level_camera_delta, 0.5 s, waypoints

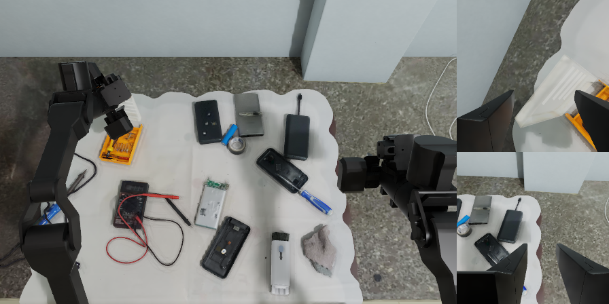R 285 628 305, 0 64 77, 100 -2 2, 27. L -300 778 556, 12 70 70, 46 59 -66, 56. Camera 924, 0 89 45, 100 0 0

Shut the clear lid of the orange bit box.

R500500500500500500500 L501525506500499499501
